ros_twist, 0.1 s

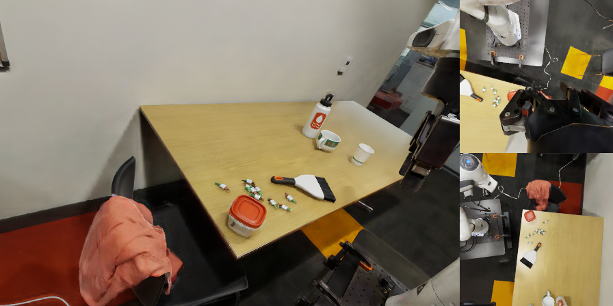R 246 200 499, -19 14 -97, -8 98 16, 65. Camera 294 626 662, 43 -71 -56, -70 -65 29

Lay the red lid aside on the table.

twist: {linear: {x: 0.121, y: -0.050, z: -0.186}, angular: {x: -0.09, y: -0.11, z: 0.10}}
gripper: {position: 0.041}
